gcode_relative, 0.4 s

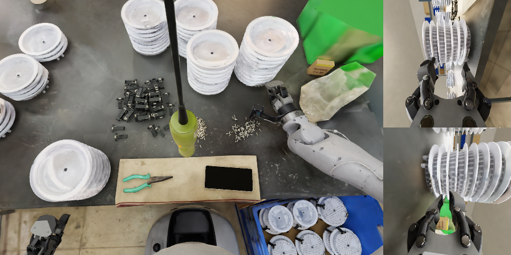R 627 -320 71, 95 28 -13, 13 3 99, 14. L 180 400 84, 96 -28 -9, -8 2 -100, 60. Camera 246 -2 693, 32 -1 -95, -3 -100 0

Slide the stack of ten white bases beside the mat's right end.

T1 G91 G1 X9.8 Y3.5 Z0.1 A0.0 B0.0 C0.0 S13.3
T2 G91 G1 X0.0 Y0.0 Z0.0 A0.0 B0.0 C0.0 S59.7
